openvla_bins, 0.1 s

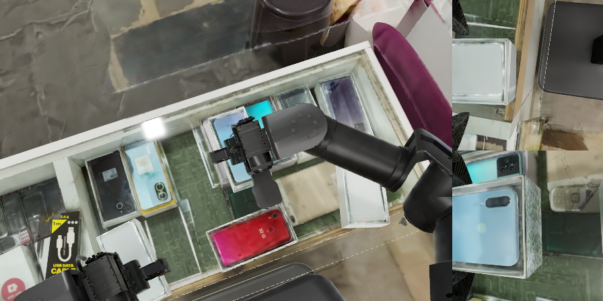R 28 -2 1086, -9 4 100, -94 33 -10, 87. L -183 275 948, 0 27 96, -89 44 -13, 95. Camera 1052, 0 -28 -96

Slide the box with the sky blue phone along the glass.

128 128 128 128 128 128 206 127 128 128 128 127 128 255
